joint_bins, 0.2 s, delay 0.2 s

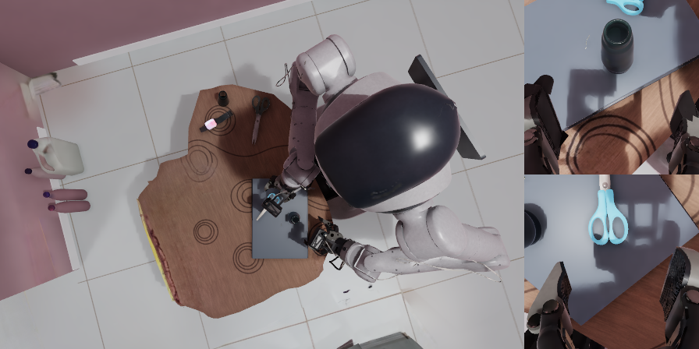R joints -88 -72 37 -118 -95 36 78, 250 -15 114, 41 15 -90, 34 -94 0, 80. L joints 131 -55 -92 -127 79 -38 -18, 203 168 153, 39 -64 -67, -85 -52 0, 91. Camera 301 -39 1398, -3 -5 -100, -87 50 0

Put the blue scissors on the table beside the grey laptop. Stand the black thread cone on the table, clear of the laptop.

126 125 130 131 129 126 126 166 124 132 133 131 128 129 129 191
